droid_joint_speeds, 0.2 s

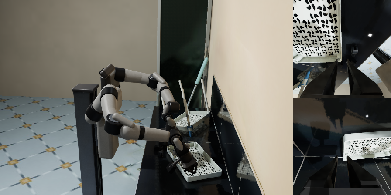R joints -54 63 -51 -91 -109 -49 13, 547 -289 82, 40 28 -87, -39 91 11, 25. L joints -81 8 -79 -84 92 82 7, 406 -35 86, -6 9 -99, -92 -40 2, 25. Torso joints 578. Base. Camera 500 -1551 925, -14 93 -34, 99 15 0

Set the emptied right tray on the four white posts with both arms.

[0.09, -0.08, 0.02, 0.00, -0.04, 0.00, -0.02, 0.72, -0.13, -0.05, -0.27, 0.08, -0.09, -0.24, -0.22, 0.73, 0.000, 0.000, 0.000, 0.00]
